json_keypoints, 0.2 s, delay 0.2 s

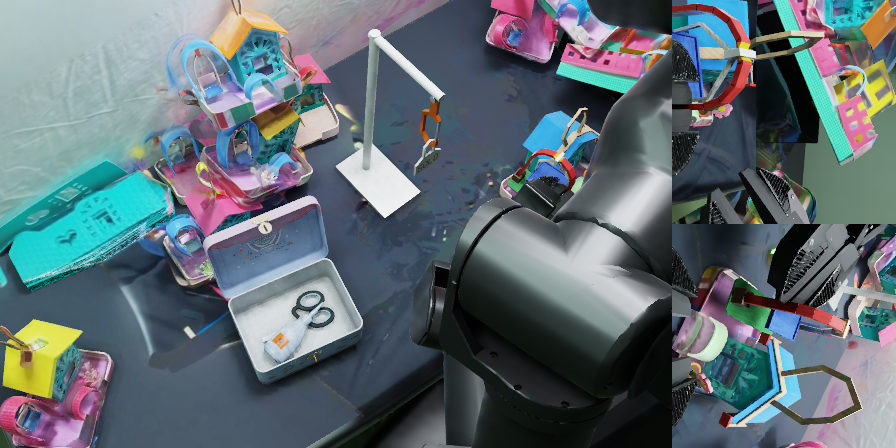R 55 -251 97, 87 15 -47, 31 -91 28, 30. L 139 -171 110, 1 -94 -33, -100 1 -5, 4. Camera -22 469 1084, 33 -33 -89, -70 -71 0
{"right": {"points": [-49.9, -269.5, 152.8, 46.9, -228.4, 89.9, 62.3, -273.7, 103.7]}, "left": {"points": [138.2, -57.4, 149.5, 126.8, -170.7, 109.6, 150.7, -171.0, 110.8]}}

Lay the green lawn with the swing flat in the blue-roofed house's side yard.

{"right": {"points": [-49.8, -269.4, 152.5, 47.1, -228.4, 89.8, 62.4, -273.6, 103.6]}, "left": {"points": [137.7, -57.8, 142.9, 128.2, -171.0, 102.9, 148.2, -171.2, 103.9]}}
